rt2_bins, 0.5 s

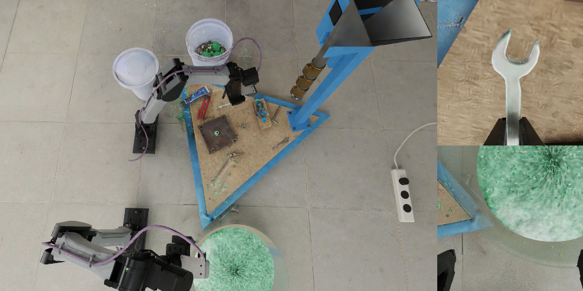R 274 -273 297, 45 2 -89, 2 -100 -1, 90. L 418 384 59, 11 4 -99, 36 -93 0, 8. Camera 353 -134 1111, -1 27 -96, 100 3 0

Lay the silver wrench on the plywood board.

0 128 128 128 128 128 128 0 120 125 93 121 147 128 255
